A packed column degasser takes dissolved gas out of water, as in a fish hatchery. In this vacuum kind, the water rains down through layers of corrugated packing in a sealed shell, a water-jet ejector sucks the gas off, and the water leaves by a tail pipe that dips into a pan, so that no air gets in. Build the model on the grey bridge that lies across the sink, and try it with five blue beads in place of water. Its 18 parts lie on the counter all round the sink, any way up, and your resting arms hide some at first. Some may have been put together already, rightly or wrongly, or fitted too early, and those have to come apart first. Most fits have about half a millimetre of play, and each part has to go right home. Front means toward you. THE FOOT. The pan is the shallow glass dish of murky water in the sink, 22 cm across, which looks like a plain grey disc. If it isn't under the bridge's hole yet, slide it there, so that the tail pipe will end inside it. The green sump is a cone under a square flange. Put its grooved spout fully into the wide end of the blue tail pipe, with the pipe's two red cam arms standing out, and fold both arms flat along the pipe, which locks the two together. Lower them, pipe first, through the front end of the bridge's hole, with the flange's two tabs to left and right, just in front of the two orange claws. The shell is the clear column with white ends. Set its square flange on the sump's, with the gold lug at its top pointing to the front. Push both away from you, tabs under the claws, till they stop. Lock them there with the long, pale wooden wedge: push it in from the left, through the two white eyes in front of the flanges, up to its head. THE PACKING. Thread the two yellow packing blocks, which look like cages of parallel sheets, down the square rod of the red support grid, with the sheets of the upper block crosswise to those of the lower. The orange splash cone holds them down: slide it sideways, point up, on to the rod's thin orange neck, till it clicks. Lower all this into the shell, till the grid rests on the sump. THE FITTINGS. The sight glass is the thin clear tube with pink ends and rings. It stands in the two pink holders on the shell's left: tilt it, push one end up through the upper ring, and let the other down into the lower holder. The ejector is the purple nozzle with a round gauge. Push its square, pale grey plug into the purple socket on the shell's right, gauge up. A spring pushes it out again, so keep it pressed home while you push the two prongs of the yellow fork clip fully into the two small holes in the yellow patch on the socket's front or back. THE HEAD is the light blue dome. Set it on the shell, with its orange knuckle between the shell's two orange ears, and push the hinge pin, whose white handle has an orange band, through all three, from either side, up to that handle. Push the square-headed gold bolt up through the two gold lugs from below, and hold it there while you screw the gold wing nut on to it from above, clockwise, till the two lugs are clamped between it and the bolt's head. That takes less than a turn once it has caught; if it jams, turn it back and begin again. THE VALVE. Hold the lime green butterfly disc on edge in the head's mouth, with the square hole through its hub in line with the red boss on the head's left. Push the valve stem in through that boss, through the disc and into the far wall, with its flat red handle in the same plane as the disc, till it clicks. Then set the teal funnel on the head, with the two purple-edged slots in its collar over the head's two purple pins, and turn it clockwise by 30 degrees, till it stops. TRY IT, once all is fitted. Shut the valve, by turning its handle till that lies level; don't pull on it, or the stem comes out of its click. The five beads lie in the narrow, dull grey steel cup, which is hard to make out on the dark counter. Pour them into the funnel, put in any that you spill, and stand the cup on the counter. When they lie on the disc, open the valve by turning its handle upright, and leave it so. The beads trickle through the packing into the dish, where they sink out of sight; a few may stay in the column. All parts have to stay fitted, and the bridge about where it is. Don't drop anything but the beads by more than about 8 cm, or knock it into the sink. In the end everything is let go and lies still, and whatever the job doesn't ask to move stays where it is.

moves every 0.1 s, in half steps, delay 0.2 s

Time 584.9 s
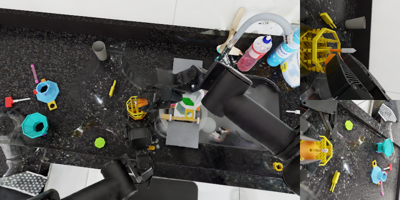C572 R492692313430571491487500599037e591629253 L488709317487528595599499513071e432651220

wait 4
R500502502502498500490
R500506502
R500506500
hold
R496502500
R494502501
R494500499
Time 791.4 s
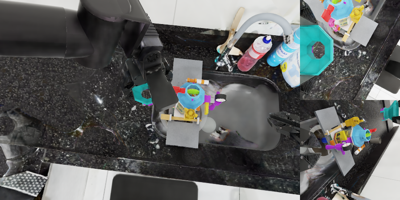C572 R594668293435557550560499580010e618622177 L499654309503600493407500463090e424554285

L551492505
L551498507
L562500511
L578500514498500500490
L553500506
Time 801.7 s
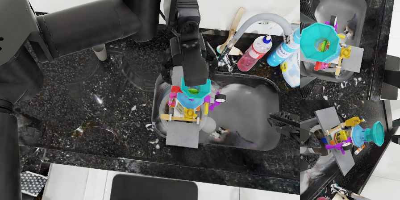C572 R594668293435557550560499580010e618622177 L530653316520596480402518487100e442583293

L470504505478472484500
L472504503478474484500
L472502503476474484500
L472504503476472484500
L472506505478472484500
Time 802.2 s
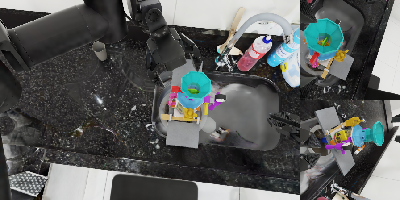C572 R594668293435557550560499580010e618622177 L524653317540586468412526461100e429588290

L472508503478474482500
L474510503478474482500
L474512503476472484500
L476516503476472484500
L478518502476474484500
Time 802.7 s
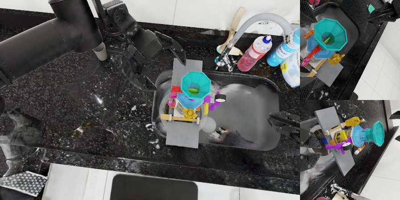C572 R594668293435557550560499580010e618622177 L519653317560571464428529437100e419594285

L480522500476474484500
L482524504478474484500
L482528502478474484500
L484530502476474484500
L484534502476474484500
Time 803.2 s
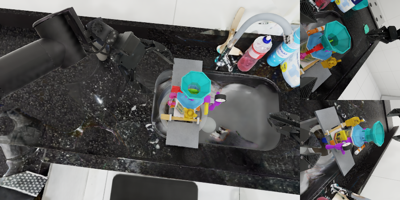C572 R594668293435557550560499580010e618622177 L515657318577554467449523417100e412601278

L486534501476472484500
L488524499485484492500
L488520497487486493500
L492514503487484489500
L490522499485484492500
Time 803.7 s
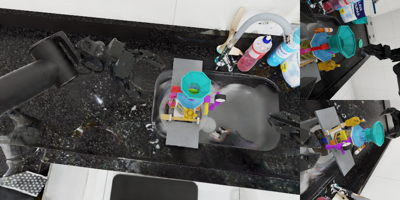C572 R594668293435557550560499580010e618622177 L513663319589539475468513406100e408608273

L494516501491490495500
L494512501491492495500
L492510505489488493500
L492516503489486493500
L492516501489486493500
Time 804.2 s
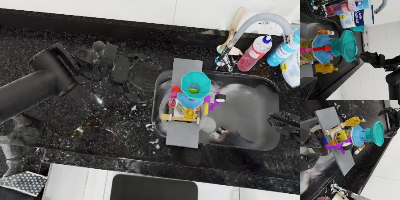C572 R594668293435557550560499580010e618622177 L512666319593531481479505402100e407611270

L494512501493492495500
L494506499
hold
hold
hold
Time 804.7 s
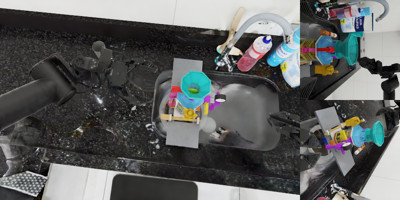C572 R594668293435557550560499580010e618622177 L510669319596526486486501401100e406614267

L500498502500500500460
L500498500500500500460
L500498500500500500460
L500500502500498500460
L498500502500498500460
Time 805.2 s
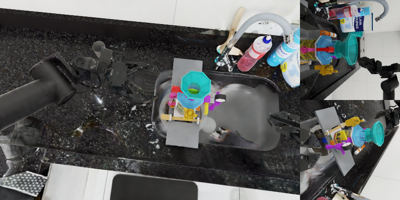C572 R594668293435557550560499580010e618622177 L511668319596526486485501401079e406614267

L498500500498500500469
L500500500498500500482
L500502502500500500494
hold
hold
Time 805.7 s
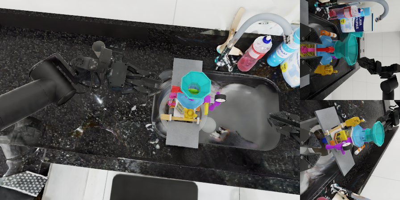C572 R594668293435557550560499580010e618622177 L510668319596526486486500401024e406613267

hold
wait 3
L516504498
L530506497
L526506495
L521506494
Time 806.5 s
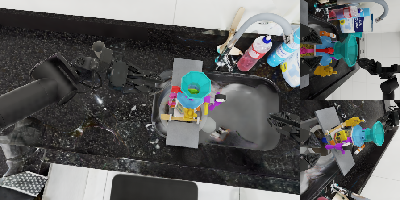C572 R594668293435557550560499580010e618622177 L511668320596525487486500401024e407614268

L519510494
L521508494
L513508495
L510508497
L512508497
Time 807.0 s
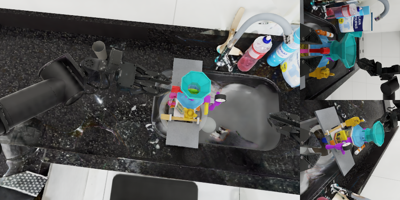C572 R594668293435557550560499580010e618622177 L518669319596525486486501401024e410615269

L513508495
L515508494
L512508495
L508506495
L500506498
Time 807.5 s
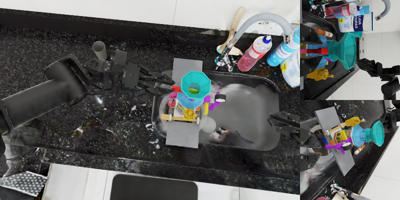C572 R594668293435557550560499580010e618622177 L521670319596525487486501401024e411616270

L500504498
L500504498
L500504498
hold
L500502500500498500495
L500500500500498500495
L498502498500500500495
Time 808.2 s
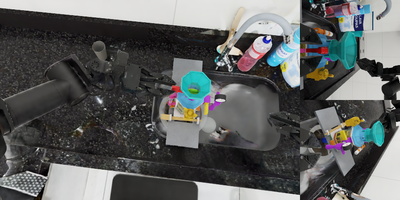C572 R594668293435557550560499580010e618622177 L521671318596525486486500401024e411616270

L496502500500500502495
L498500502500500500495
L500498502500500500495
L500498502500498500495
L502498502500500500495
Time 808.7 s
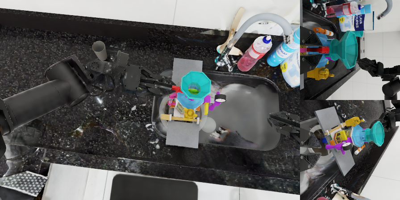C572 R594668293435557550560499580010e618622177 L521671318596526487486500401016e411616270

L500498500500500500495
L500500502500500500495
L502498500500500500495
L500500500500500500495
L500500500500500500495
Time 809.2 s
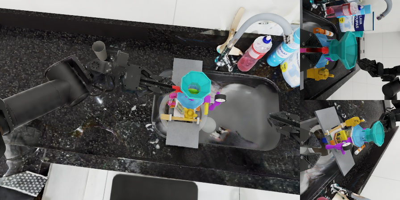C572 R594668293435557550560499580010e618622177 L521671318596526487486500401009e411616270

L500500500500500500495
L500500500500500500508
hold
hold
hold
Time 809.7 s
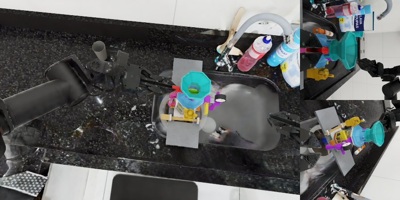C572 R594668293435557550560499580010e618622177 L521671318596526487486500401009e411616270

L500500500516500498500
L502500500530500495500
L500500500534498494500
L500500500534498494500
L498500500534500494500
L500500500534500494500
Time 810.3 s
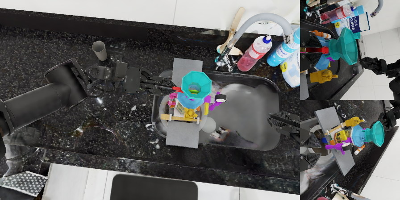C572 R594668293435557550560499580010e618622177 L521671318596525492487521403009e411617269

L502500500536500494500
L502500500536500494500
L502500500534500494500
L502500500534500494500
L500500502534500494500
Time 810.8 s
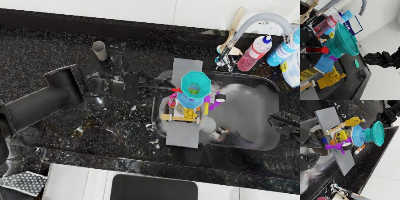C572 R594668293435557550560499580010e618622177 L521671318597523499488549414009e412619268

L500500502534500494500
L502500502534498494500
L502500502534498494500
L500500500536500494500
L500500502536500494500
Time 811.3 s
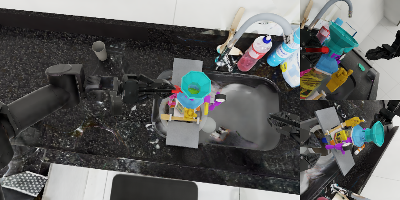C572 R594668293435557550560499580010e618622177 L521671318598517506491576436009e413621267

L502500502534500494500
L502500502534498494500e496496502
L502500502534498494500e494494501
L500500500536500496500
L500500502536500496500
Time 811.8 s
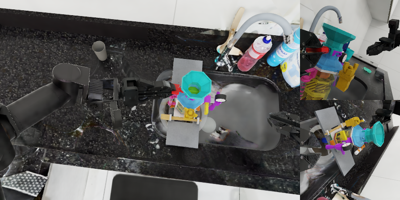C572 R594668293435557550560499580010e618622177 L521671318599508511496593463009e413622267

L500500502534500496500
L498500502534498494500
L498500502536498494500
L500500500520498498500
hold
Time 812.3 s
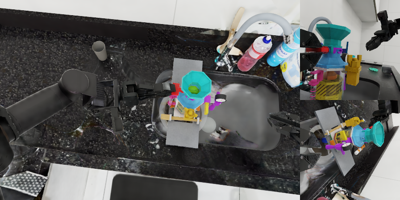C572 R594668293435557550560499580010e618622177 L521671318599501512500600495009e412622266

hold
hold
hold
L498500502500500500540
L500500502500500500540
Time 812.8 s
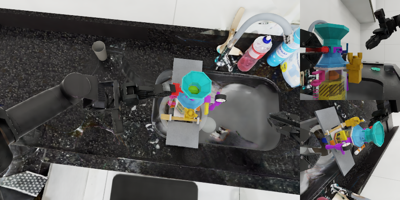C572 R594668293435557550560499580010e618622177 L521671318599499512501600500009e412622265

L500500500500500500540
L500500500500500500531
L500500500500500500520
L500500500500500500511
hold
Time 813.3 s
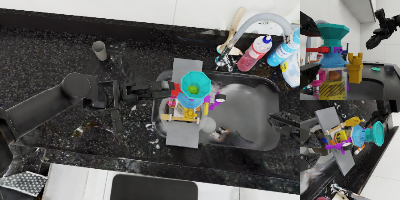C572 R594668293435557550560499580010e618622177 L521671318599499513501600500060e411622265

hold
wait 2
L477500496
L455502495
R483486514495490492500 L439506498496496496500
R469472529492482483500 L438508503489490491500
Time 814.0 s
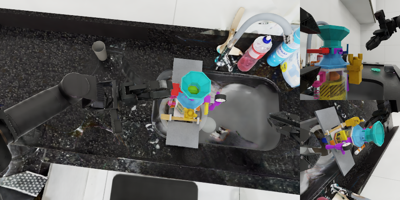C572 R594668293435557550560499580010e619622178 L519670318599499513501600500066e411622264

R460458542493478477500 L451514509480482486500
R460460540493478475500 L463516514476478484500
R460460540493478475500 L473516513476478482500
R460460540493478477500 L473514515476478480500
R460460542493478477500 L473514515476478480500
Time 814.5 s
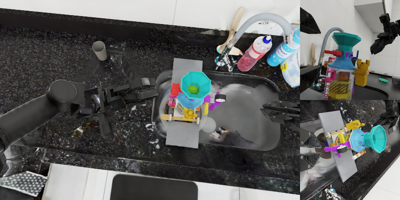C572 R587662300439570536548497588010e628614191 L507671321596490526514598488066e407623260

R462458542493478475500 L477514513476478480500
R464454544493478475500 L477514511476478480500
R463452548495478476500 L477514511476478480500e498510484
R457450551496478478500 L475514513476478482500e498508484
R455452549496478478500 L479514510476480482500
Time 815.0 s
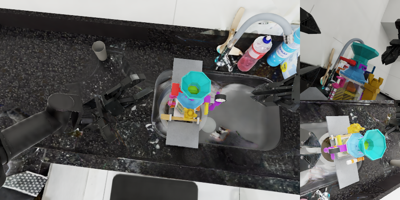C572 R578655308450585518530498595010e633605216 L500673326585481549535590473066e407628254

R455454547496478478500 L473514513476480480500
R459456545494480479500 L473514513476480480500
R475470531497488486500 L473516515476478480500
R490484515e500468522 L473516515476478480500
R500496504e510472501 L473518515476478480500
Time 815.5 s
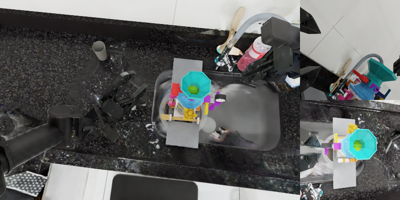C572 R568646317465594504513500599010e626603240 L493675332570480568556575464066e407630250

R508496503 L472518517476480480500
R504498502 L470522517476480480500
L468522520476478480500
Re508482497 L466524522476478480500
Re510480497 L464526522478480480500
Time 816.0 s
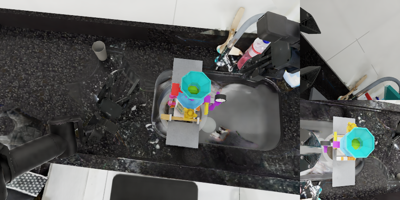C572 R568644319466594504512500599010e625599243 L484680338551486585575555464066e407633246

R506496501 L458530525478480480500
L457532529476478480500
L453534531478478480500
L453536531478480480500
L470526519487488489500e505500508
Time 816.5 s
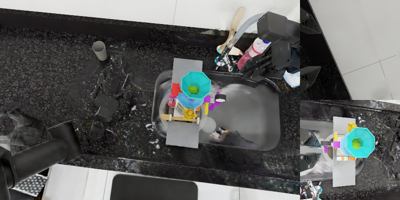C572 R568644319466594504512500599010e626597243 L473687345531498595590533471066e408635244

Re506484497 L470524519489488491500e505500510
Re506482497 L461532528484484486500
L465526526487486487500
L467524526487488487500
L463530526485486488500
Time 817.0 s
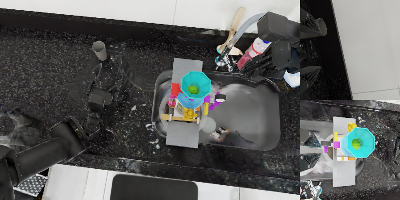C572 R568644318466594504512500599010e627595243 L462695352518509598596518481066e410636245

L462530524487486489500
L481516514493492493500
L485514512493494495500
L483516512491494495500
L481514512493494495500
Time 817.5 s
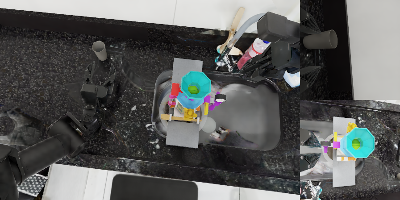C572 R568644318466594504512500599010e627595243 L455700358510517598599508489066e412637245

Re504488498 L485508512495494494500
Re504488498 L489508511496494496500
L493506509496496496500
L493506509
L491506509498498496500
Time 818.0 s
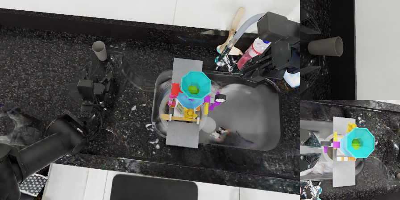C572 R568644318466594504512500599010e627593243 L450704360505523597600503494066e412637246

L489506509496496496500
L497502506
L500496504
L500498502
hold
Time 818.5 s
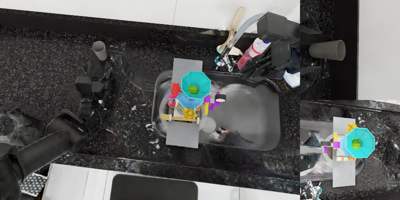C572 R568644318466594504512500599010e627593243 L448705362504526596600501496066e413637246

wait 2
L500502516500498500495
L501508532500498500495
L506508542502500498495
L506508540500500498495
L505502524500498498495
L506500521
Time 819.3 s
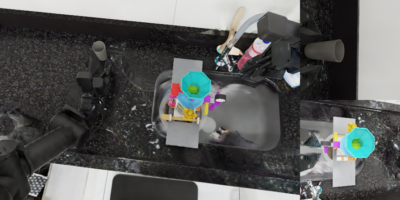C572 R568644318466594504512500599010e627593243 L448707367503526596600500497062e417638249

L504506520
L504504522
L503502512
L503500512
L503502512
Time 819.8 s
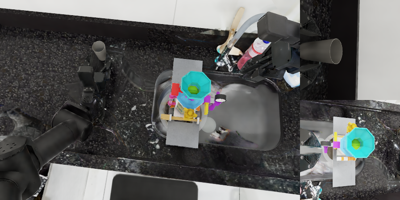C572 R568644318466594504512500599010e627593243 L448708372503526596600500497058e422639252

L504502516
L506504515
L503502512
L505498506
L502498502
